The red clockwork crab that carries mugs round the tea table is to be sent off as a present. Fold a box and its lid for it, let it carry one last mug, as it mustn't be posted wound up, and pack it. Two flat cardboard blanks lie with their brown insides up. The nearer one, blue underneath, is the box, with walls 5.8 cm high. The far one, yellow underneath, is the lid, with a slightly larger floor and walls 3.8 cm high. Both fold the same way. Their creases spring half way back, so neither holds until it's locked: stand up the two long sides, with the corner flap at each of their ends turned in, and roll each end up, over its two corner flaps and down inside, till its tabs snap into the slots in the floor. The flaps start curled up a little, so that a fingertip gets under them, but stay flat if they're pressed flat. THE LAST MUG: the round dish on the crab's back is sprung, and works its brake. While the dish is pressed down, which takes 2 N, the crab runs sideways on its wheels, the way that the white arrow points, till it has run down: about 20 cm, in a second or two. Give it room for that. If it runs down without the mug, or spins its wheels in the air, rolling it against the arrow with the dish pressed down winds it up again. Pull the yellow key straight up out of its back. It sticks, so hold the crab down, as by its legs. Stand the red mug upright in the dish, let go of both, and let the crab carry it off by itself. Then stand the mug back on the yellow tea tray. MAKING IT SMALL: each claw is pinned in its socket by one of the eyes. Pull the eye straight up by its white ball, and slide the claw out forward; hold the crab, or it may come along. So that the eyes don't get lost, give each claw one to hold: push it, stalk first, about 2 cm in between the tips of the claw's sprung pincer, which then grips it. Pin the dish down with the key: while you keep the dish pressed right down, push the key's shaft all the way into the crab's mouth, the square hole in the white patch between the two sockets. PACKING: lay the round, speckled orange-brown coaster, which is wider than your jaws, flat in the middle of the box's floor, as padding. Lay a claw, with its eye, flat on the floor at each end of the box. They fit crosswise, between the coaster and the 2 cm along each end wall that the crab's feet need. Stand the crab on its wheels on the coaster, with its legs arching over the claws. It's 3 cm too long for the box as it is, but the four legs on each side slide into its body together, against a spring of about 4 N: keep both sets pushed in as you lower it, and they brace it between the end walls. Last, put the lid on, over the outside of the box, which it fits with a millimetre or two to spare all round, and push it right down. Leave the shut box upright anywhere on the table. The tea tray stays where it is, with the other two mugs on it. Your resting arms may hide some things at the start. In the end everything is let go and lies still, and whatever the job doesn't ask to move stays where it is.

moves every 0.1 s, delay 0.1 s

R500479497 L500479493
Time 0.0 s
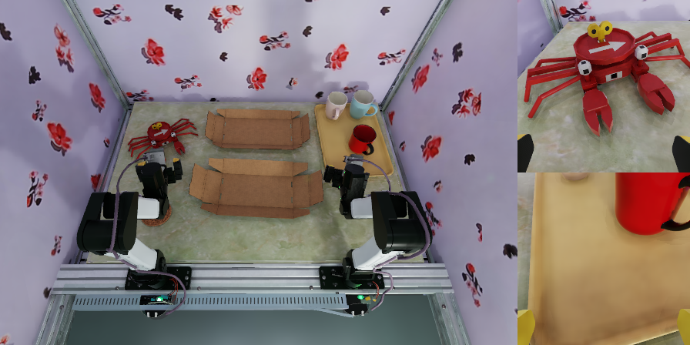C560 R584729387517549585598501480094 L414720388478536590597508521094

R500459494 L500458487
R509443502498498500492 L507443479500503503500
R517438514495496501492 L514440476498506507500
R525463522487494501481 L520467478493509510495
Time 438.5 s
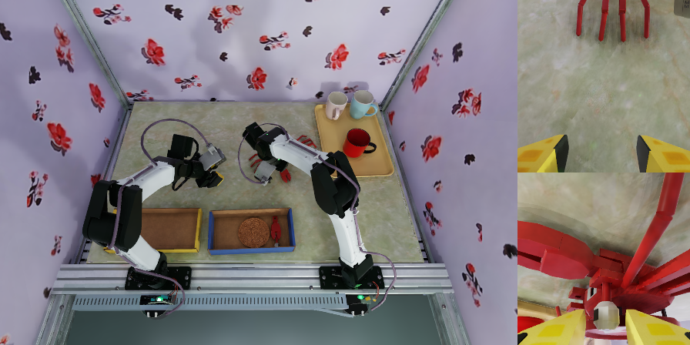C560 R526726395531587539421500561025 L469721379561572533549499413046

R500502500499500499490
R500501500499500499491
R500501500499500499492
R500502500499500499495
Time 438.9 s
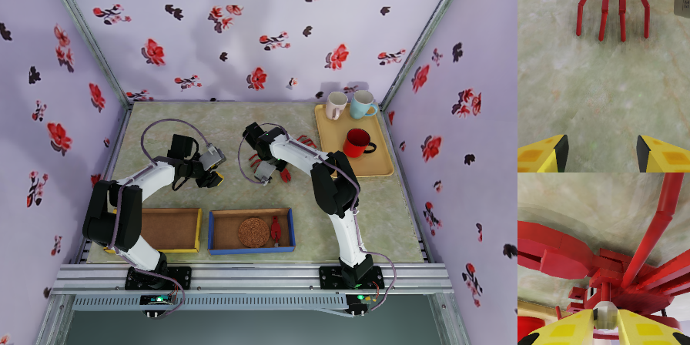C560 R526726395531587539421500561016 L469721379561572533549499413046

R500502500499500499495
R500502500499500499505
hold
hold
hold
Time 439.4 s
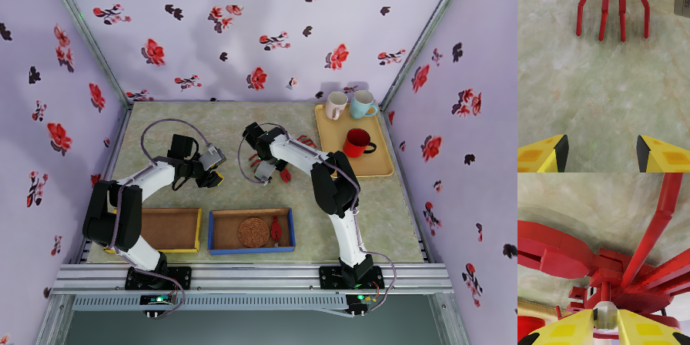C560 R526726395531587539421500561016 L469721379561572533549499413046

R500502500
R500503500
R500502500
R500502500
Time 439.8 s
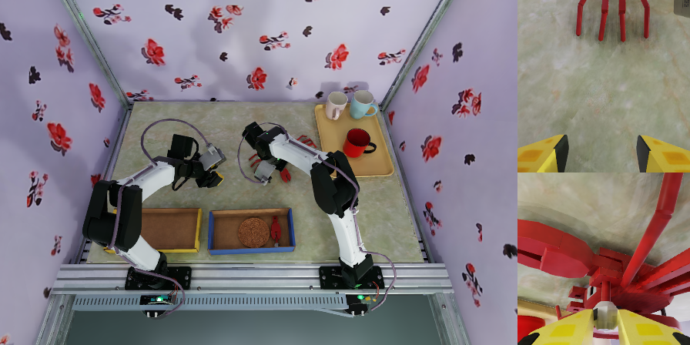C560 R525726395531587539421501561016 L469721379561572533549499413046

R500502500
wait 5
R500488500
R500474500
R500461500
R502454498
R505463492500505504500
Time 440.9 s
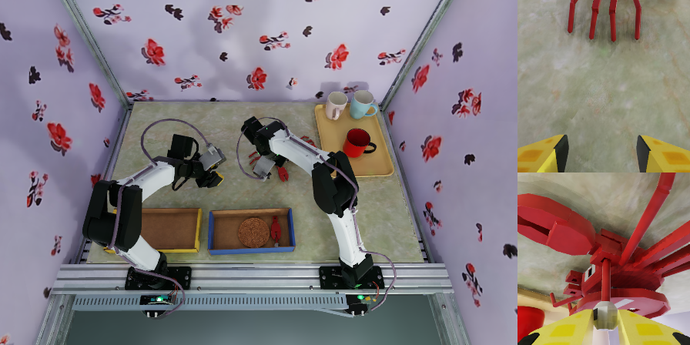C560 R524717397530586540421499561016 L469721379561572533549499413046

R510474485499509508500
R512486481499514513500
R512486480501518518500
R510486480502520521500
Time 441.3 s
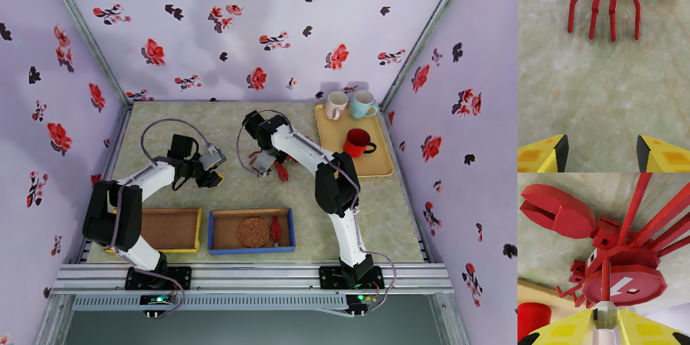C560 R526715395529589536425497566016 L469721379561572533549499413046

R505486483504520523500
R501487487506521525500
R499489489507521526500
R498489490508521526500
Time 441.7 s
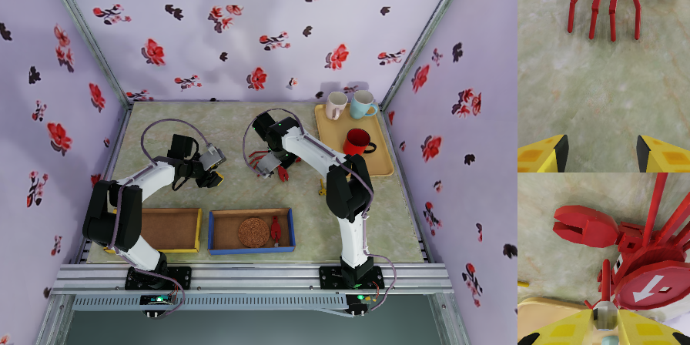C560 R530715389522592531439488579016 L469721379561572533549499413046

R497488491508521526500
R496487492508521527500
R496487493508522527500
R496488493508522527500
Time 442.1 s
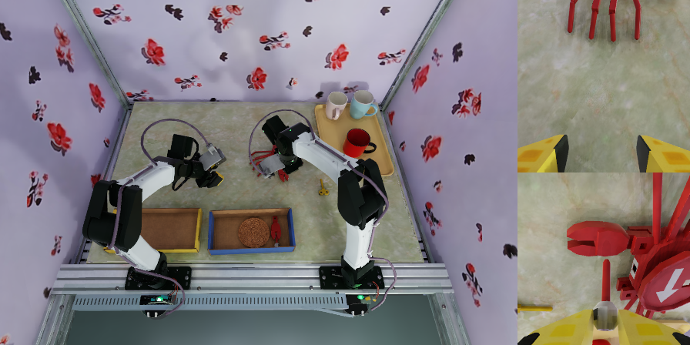C560 R532717383510595530461476589016 L469721379561572533549499413046

R496488493508521527500
R495488494509521527500
R495487494509521528500
R494486495509521528500
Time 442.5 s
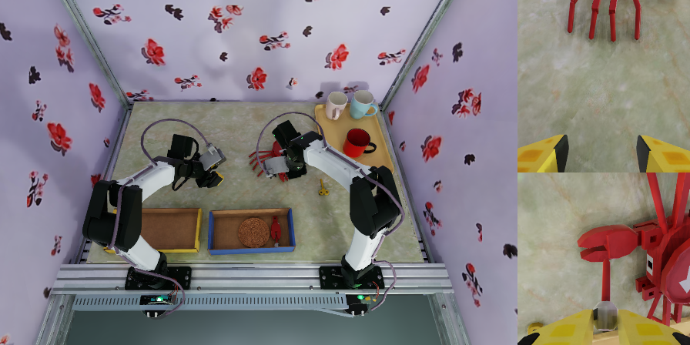C560 R534718380501595531481470593016 L469721379561572533549499413046

R494486496509521528500
R493486497509521528500
R493486497509521528500
R493485497509521528500
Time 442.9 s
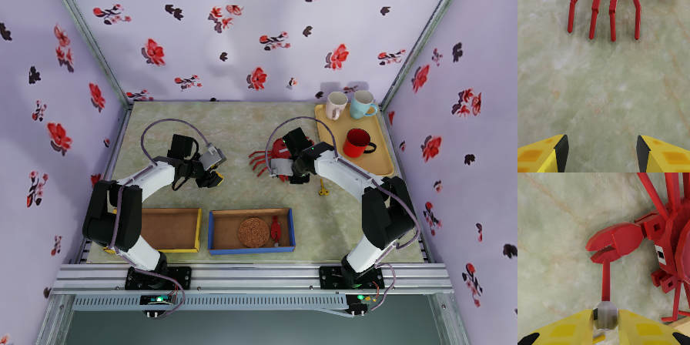C560 R536720375490593535508465593016 L469721379561572533549499413046

R494484498509521528500
R494484498510521528500
R494484498510521528500
R493484499510519527500 L513499506
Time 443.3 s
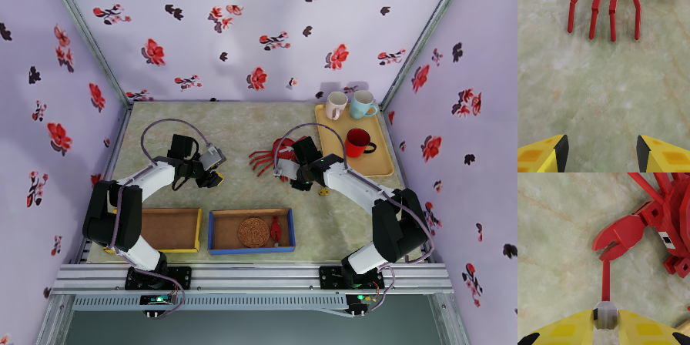C560 R537721372482590540529466589016 L469721379561572533549499413046

R493483501510518526500 L526497512500501500500
R493482503509516524500 L532497516
R493482503509515523500 L535499519500501501500
R494482502509515523500 L534501520
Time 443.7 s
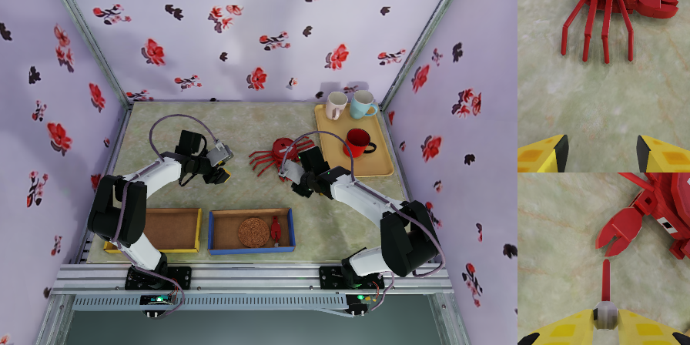C560 R538722369476586546549469582016 L477719381564570531545498411046

R494483501509514522500 L529502520500498503500
R495482501509514522500 L531502520500498503500
R495482501510515523500 L532502522500498503500
R495482502510513522500 L529503521500498504500
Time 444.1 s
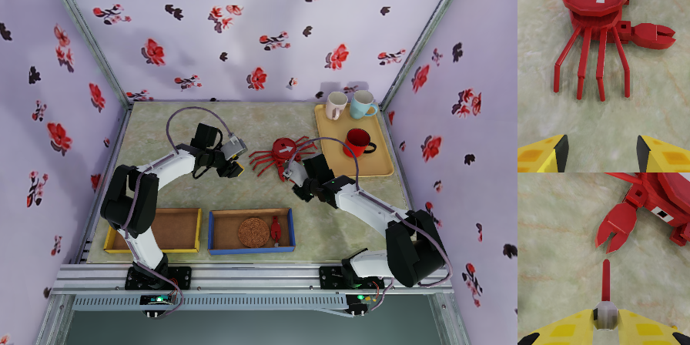C560 R539722366472581552564475573016 L490717388566569529543497410046

R496482501510515523500 L528513518499498504500
R496481501511517525500 L526524515498497505500
R497482499511519527500 L520537512498497505500
R497482499511520527500 L515543511499496505500
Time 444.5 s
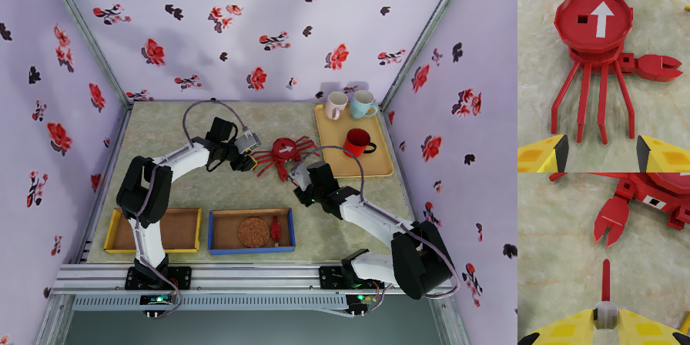C560 R540723364470577557576483563016 L499719392566569528542497409046

R497490502511519526500 L506531509501496504500
R496499503512517524500 L502517509502496503500
R495496506511513518500 L500508507503497502500
R493494510512509514500 L499507505503497502500
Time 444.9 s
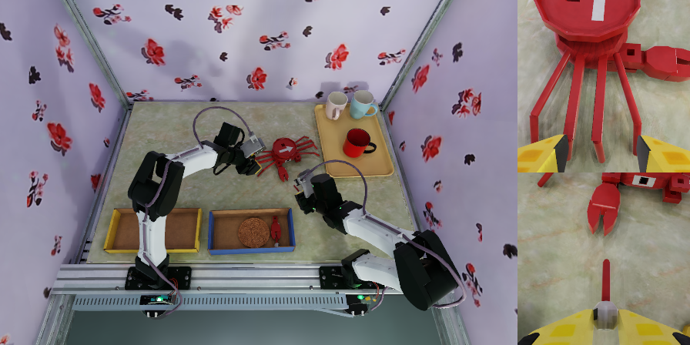C560 R541729360468571562587495550016 L502726394565571527543496410046

R491491515512505512500 L499508504502498503500
R493498512511504509500 L498509503501498503500
R495500509509503508500 L498509502501498503500
R494493509510503508500 L498509502501498503500
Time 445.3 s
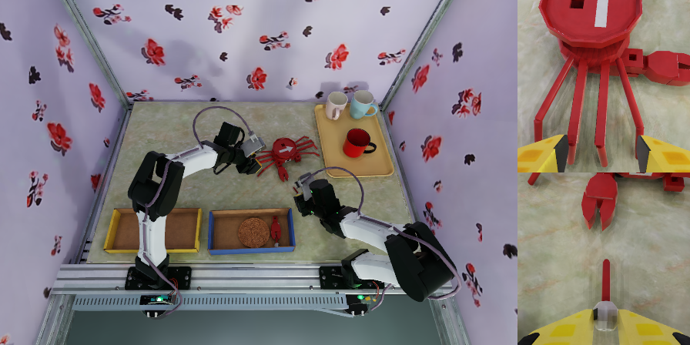C560 R541734361468569565589498546016 L502726394565570528543496410046

R493489511511502508500 L498509502501498503500
R493488512510502508500 L498509502501498503500
R493491511509502507500 L498509502501498503500
R494492510509502506500 L498510502501498503500
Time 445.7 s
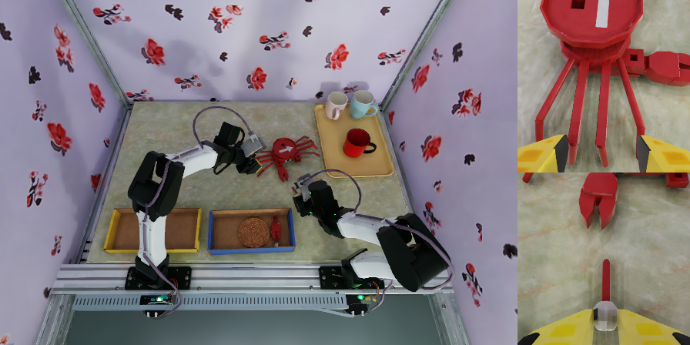C560 R540735362467568566589499545016 L502726395565570529543497410046

R494492510509502506500 L498509500500498503500
R495490509509502506500 L498508499
R495487508509502506500 L499507498
R496486506508502506500 L499506498
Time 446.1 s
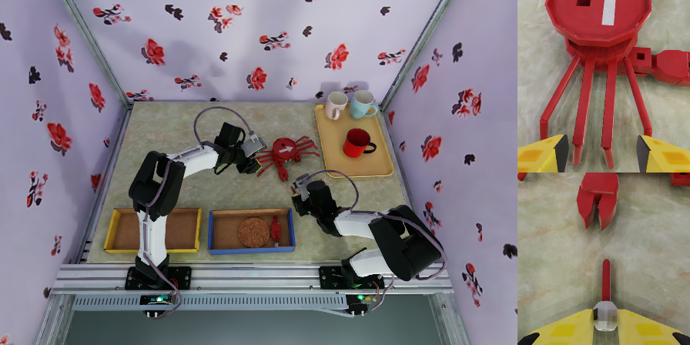C560 R539737364467567567589499545016 L502727395564571531544499410046

R497486505508502506500 L499506497
R497487504507501506500 L499506497
R497487504507501506500 L499506497
R497488504507502506500 L499506497
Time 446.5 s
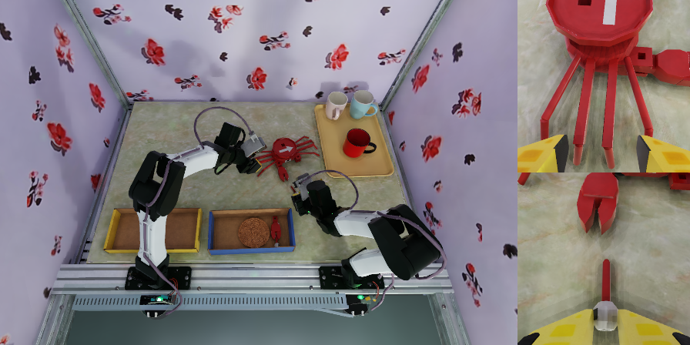C560 R539737364467566567589499545016 L502727395563571531545499411046

R496488504507501506500 L499506497
R497488504507501505500 L499506497
R498488503506502505500 L499506497
R497488503506501505500 L498505497
R497488503506501505500 L499504498
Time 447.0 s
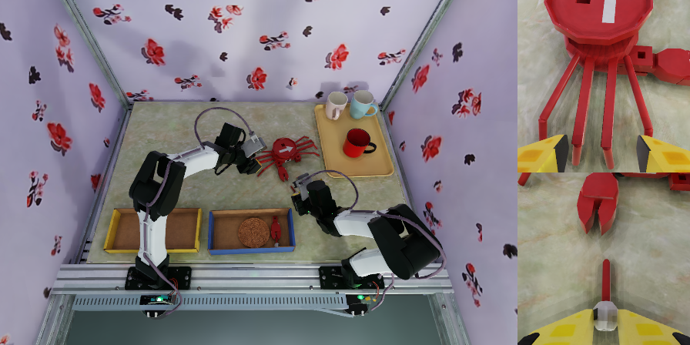C560 R539737364467566567589499545016 L502727395563571531545499411046

R498488503506501505500 L499503498
R498488503506502505500 L499502499
R497488503506501505500 L499502499
R497488503507501505500 L499502499
R497488503506501505500 L499502499
R498488503506501505500 L499502499
R498488503506502505500 L499501499
R497488503507501505500 L499501499
R497488503506501505500
R498488503506501505500
R497488503506501505500
R495490506506501505500 L501503504
R493491508506501505500 L504506509
R494490509507502506500 L508508511
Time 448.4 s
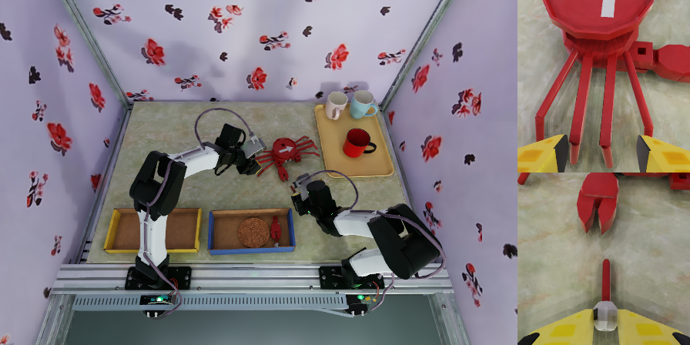C560 R539737365467566567589499545016 L502730395562573529545498411046

R495489508507501505500 L511504513
R496489506506501505500 L512494514503501498500
R496488505505501505500 L513489514504501497500
R496488504505501505500 L514488514505500497500
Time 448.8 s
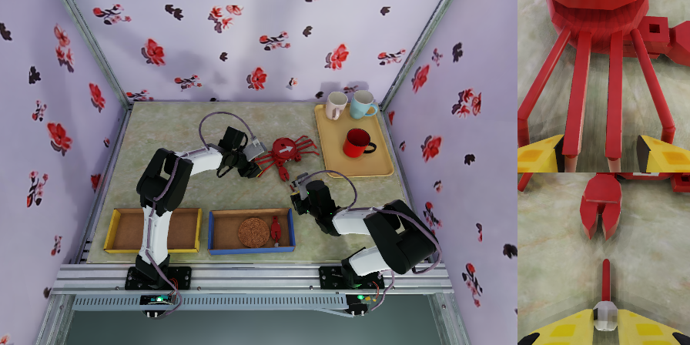C560 R538737365466565568589499545016 L503735395561575527545496411046

R496489504505501504500 L514490513504500497500
R496489504505501505500 L513491512504500498500
R496489504505501505500 L511489512504500498494
R497489504505501505500 L509488511504500498494
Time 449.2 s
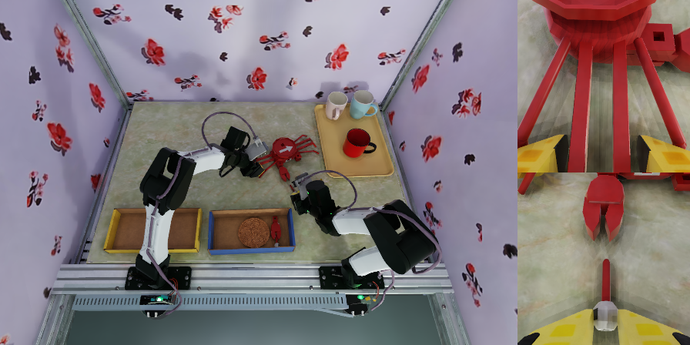C560 R538737365466565568589499545016 L505736397561574528545496411045

R496489504505501505500 L508488510504500498488
R496489504505501505500 L507487510504500498488
R496488504505501505500 L506487510504500498488
R496488504505501505500 L507486510504500497488
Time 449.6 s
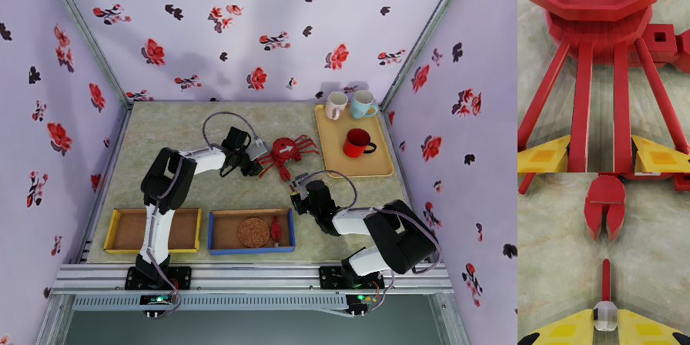C560 R538737365466565568589499545016 L505736397561574528545497411033

R496489504505501505500 L507487510504500497494
R496489504505501505500 L507487510504500497494
R496489504505501505500 L507487510504500498494
R496488504505501505500 L507486510504500498504
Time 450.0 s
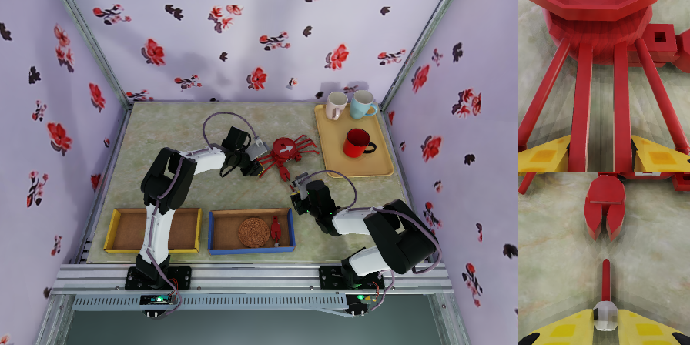C560 R538737366466565568589499545016 L505736397561574528545497411033

R496489504505501505500 L506486510504500497500
R497489504505501504500 L506487510504500497500
R497489504505501504500 L507486510504500497500
R497489504505501504500 L507486510504500497500
R497489504505501504500 L507489510504500498500
R497489504505501504500 L507491510504500498500
R497489504505501504500 L507491510504500497500
R497489504505501504500 L507491510504500497500
R497491503504501503500 L506491510504500498500
R499493501503501502500 L506491509503500498500
R499495500 L506491509503500498500
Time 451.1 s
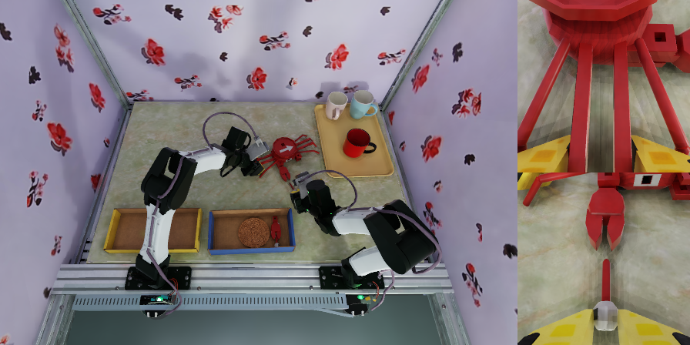C560 R538736367465562570590500544016 L505737397561574528545497411033

R500495500 L506491509503500498500
R499496500 L506491509503500498500
R500496500 L506491509503500498500
R500496500 L505491508503500498500
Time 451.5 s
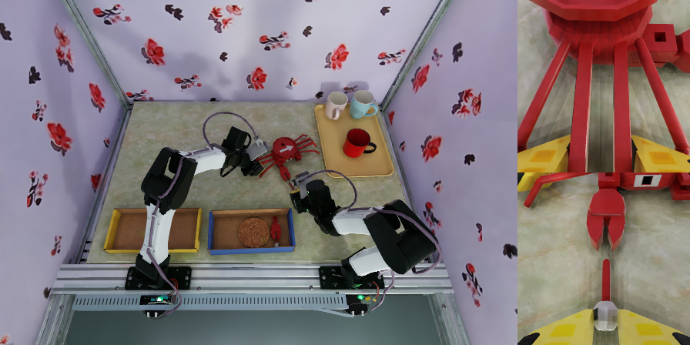C560 R538736367465562570590500544016 L505737397561574528545497411033

R500496500 L504491507503500498500
R500496500 L504491505503500498500
R500496499 L504491505503500498500
R500496499 L503491505503500498500
R500496499 L504491505503500498500
R500496499 L504491505503500498500
R500496499 L503491505503500498500
R500496500 L503491505503500498500
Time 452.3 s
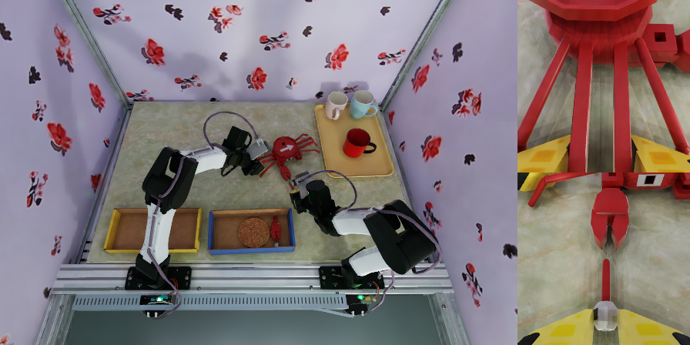C560 R538735366465562570590500544016 L506737398561574528545497411033

R500496501 L503491505503500498500
R500498501 L503491505503500498500
L503491505503500498500
L503492505503500498500
L503495504
R500499502 L502497503502500499500
R500499503 L501500502
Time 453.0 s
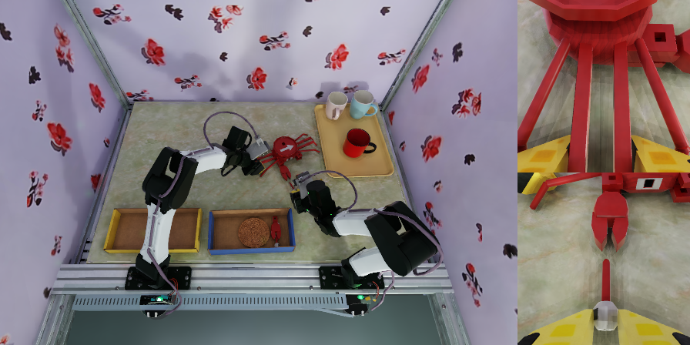C560 R538735367465561571590500544016 L506737398561574528545497411033

R500499503 L501503501500500500500
R500499504 L501503501
R501499506 L500502500
R501499505 L500502500
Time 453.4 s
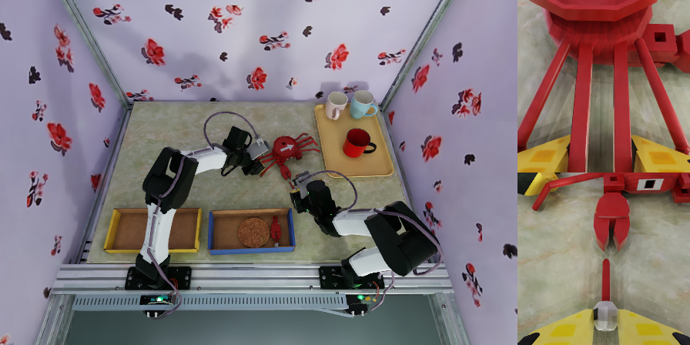C560 R538735367465561571590500544016 L506737398562573529545498411033

R499499505 L500502499
R499499505 L500502499
R499499505 L500502500
R499499505 L500502499
R499499505 L500502499
R499499505 L500502500
R499499504 L500502499
R498499503 L500502499
L500502499
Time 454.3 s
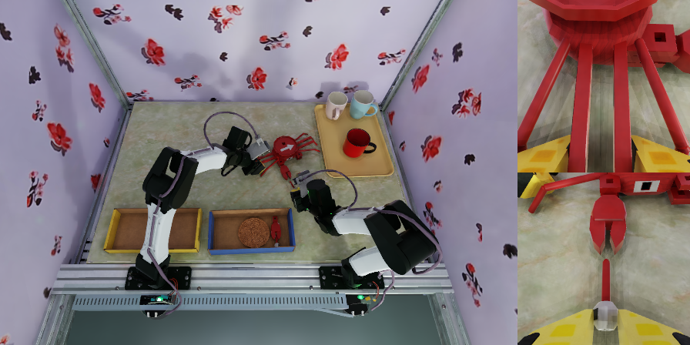C560 R538734368466561572590500543016 L506737398562573529545498411033

L500502499
L500502499
L500502499
R499498502 L500502500
R499496504 L500502499
R497497507 L500502499
R496500508 L500502499
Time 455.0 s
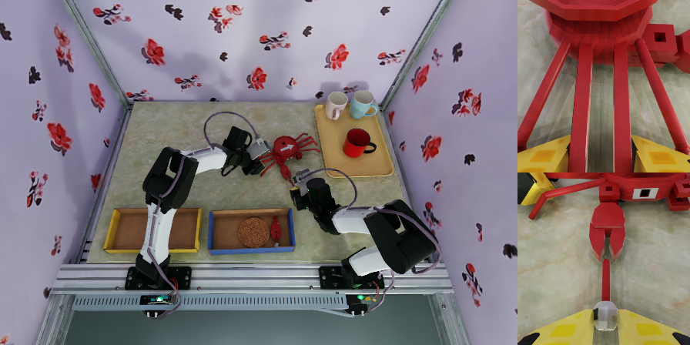C560 R537733369466559573590500543016 L506737398562573529545498411033

R497503503 L500502499
R497505502 L500502499
R497504503 L500502499
R496504504 L500502499
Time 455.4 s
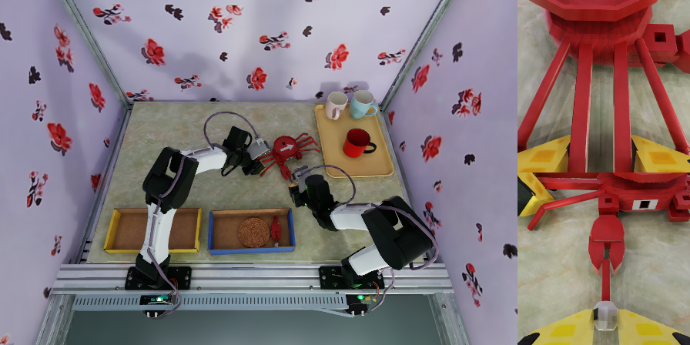C560 R536733372466560573590500543016 L506737398562573529545498411033

R496503505 L500502499
R496502505 L500502498
R495501506 L499502497
R496502504 L499502497
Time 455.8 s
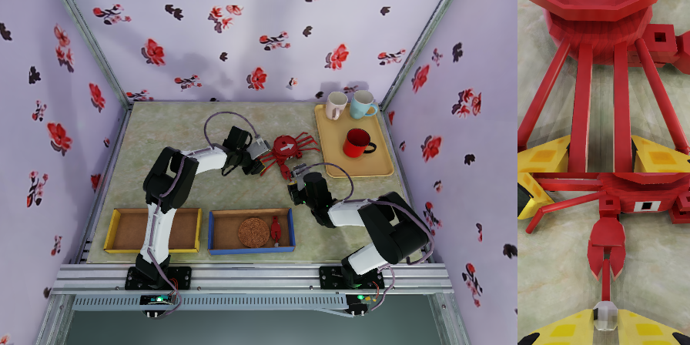C560 R535733374466560573591500542016 L506737399561573530545499411033

R498502501 L499502496
R499504498 L500502496
R500504497 L500502496
R500504497 L500502496
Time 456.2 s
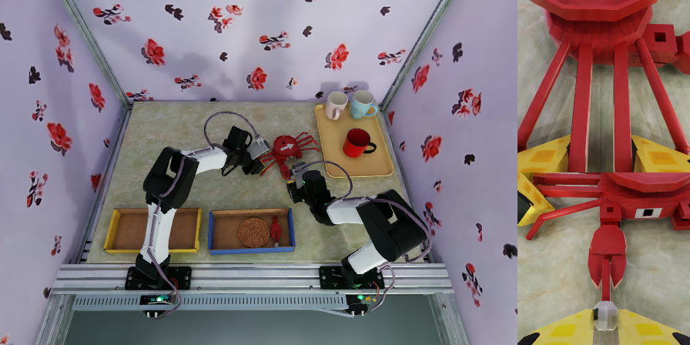C560 R535733375466560573590500543016 L506737399561573530545499411033

R500504497 L499502496
R500504497 L500502496
R500504497 L500502496
R500504497 L500502496
R500504497 L499502496
R500503497 L499502496
R500503497 L500502497
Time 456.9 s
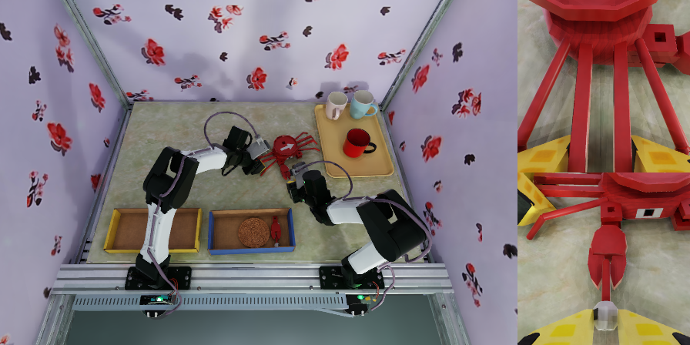C560 R534733375465560572590500543016 L506737399561573530545499411033

R500503497 L499502497
R500503498 L499502496
R501503498 L500502496
R501503498 L499502497
R505503493 L499502497
R508503489499499500500 L500502496
R508503488 L499502496
R510503486 L499502496
R511503486 L499502497
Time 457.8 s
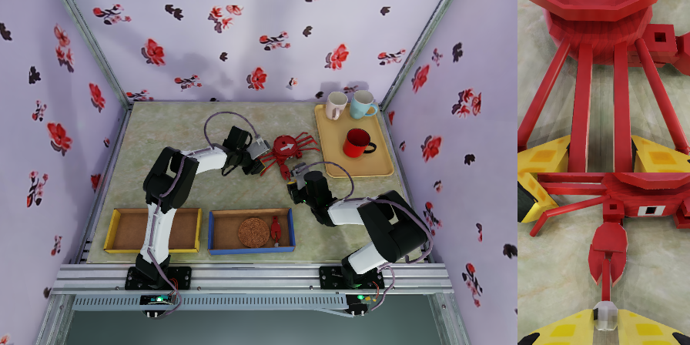C560 R535733374464559572589501545016 L506737399561573530545499411033

R512503486499499499500 L500502496
R510502487 L500502496
R508503490 L499502496
R505504492 L499502497
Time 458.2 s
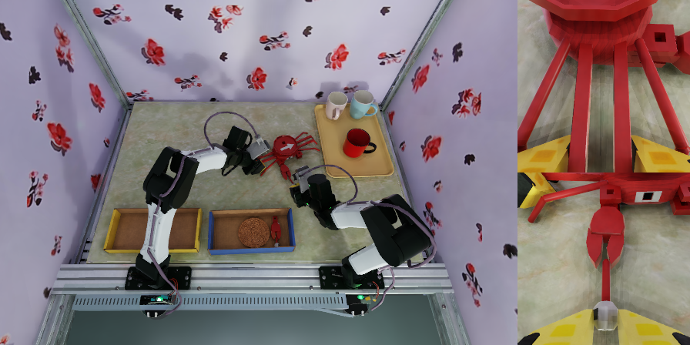C560 R537734371463560571589501545016 L506737399561573530545499411033

R505505493 L499502496
R503502496 L500502496
R503500498 L499502497
R503500498 L499502497
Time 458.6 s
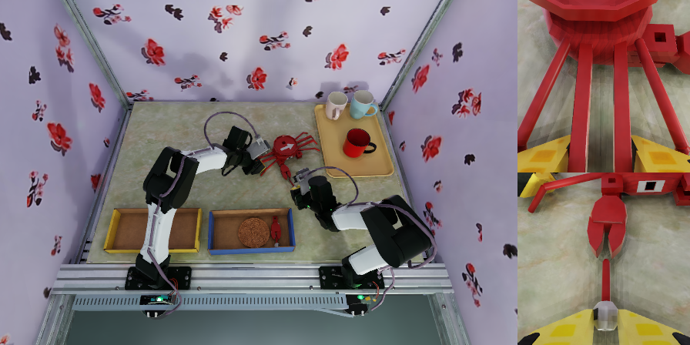C560 R538735370463561570589501546016 L506737399561573530545499411033

R503500498 L499502496
R503501498 L499502496
R503501497 L499502496
R503501497 L499502496
R503501497 L499502497
R503501497 L499502496
R503502497 L499502497
R503501497 L500502497
R503501497 L500502496
R503502497 L499502497
R503502497 L499502497
R503502497 L499502497
R503502497 L500502497
R503502497 L500502497
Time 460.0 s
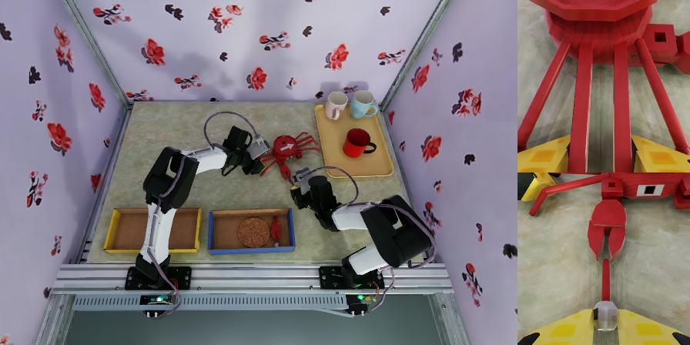C560 R538735370463561570589501546016 L506737399561573530546499411033

R503501498 L500502497
L499502497
R501498501 L499502497
R501498501 L500502497
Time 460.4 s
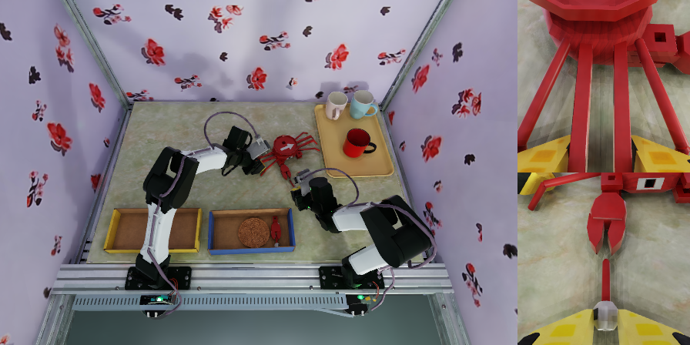C560 R538736369463561570589501546016 L506737399561573530546499411033

L500502497
L500501497
L499502497
L499502497
L499502497
L500502497
R498499502 L499502497
R496499505 L499502497
R494498509 L499502497
R493499512 L499502497
R491496515 L500502497
R490493517 L500502497
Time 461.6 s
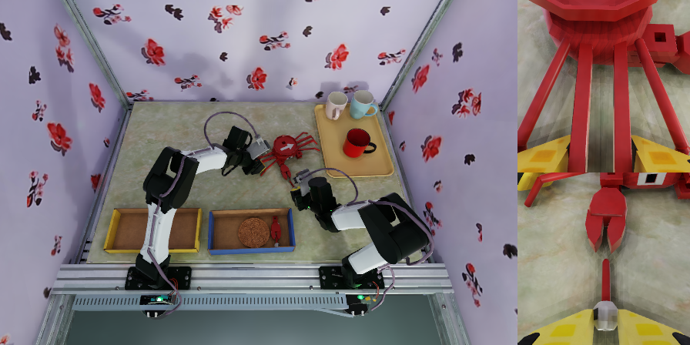C560 R538737370464562570589501546016 L506737399561573530546499411033

R491493515 L500502497
R491494514 L499502497
R491495514 L499501497
R491494514 L500502497
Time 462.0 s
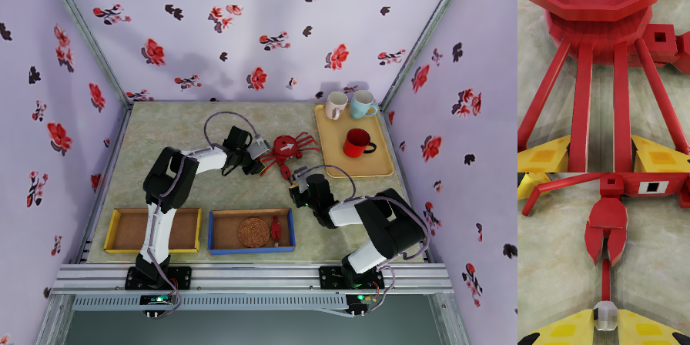C560 R537737373464562570589501546016 L506737399561573530546499411033

R493493512 L500502497
R494494509 L499502497
R495495508 L499502497
R495495508 L499502497
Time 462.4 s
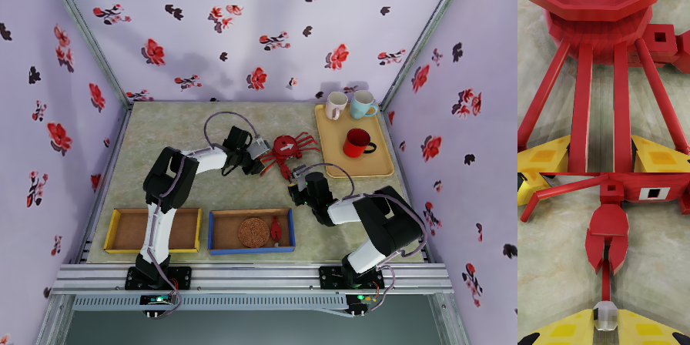C560 R536737374463562570589501546016 L506737399561573530545499411033

R495495507 L500502497
R494494507 L500502497
R494494508 L499502497
R495494508 L499502497
R495494508 L500502497
R495494507 L500502497
R495495507 L499502497
R495495507 L499502497
R495494507 L500501497
R496494505 L500502497
R498494502 L500501497
R500494500 L499501497
R500494499 L500502497
R500494499 L499502497
R500494499 L500501497
R500493500 L499502497
R499493501 L499502497
R499493501 L500501497
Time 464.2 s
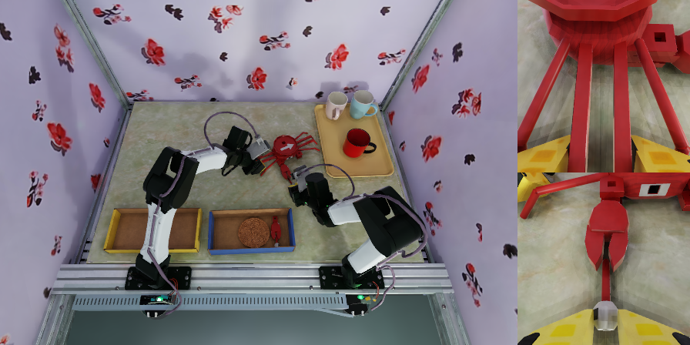C560 R536737373464562570589501546016 L506737399561573530545499411033

R499494501 L500501497
R499494501 L499502497
R499494501 L499502497
R499494501 L500501497
R499494501 L500501497
R499494501 L499502497
R499496501 L499502497
R500497501 L499502497
L500501497
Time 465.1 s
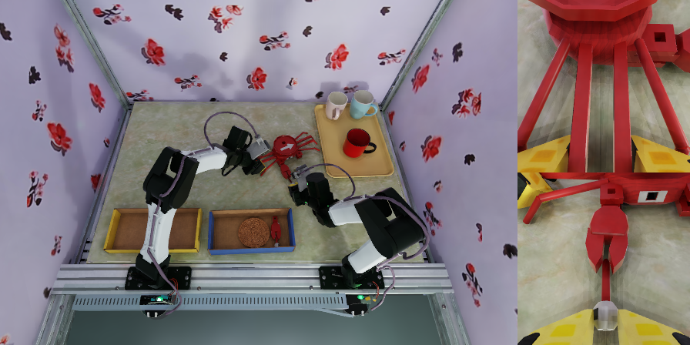C560 R536736374463561570589501546016 L506737399561573530545499411033

L500501497
L499501497
L499501497
L500502497
L500501497
L499501497
L499501497
R502500495 L500501497
R505500490 L500501497
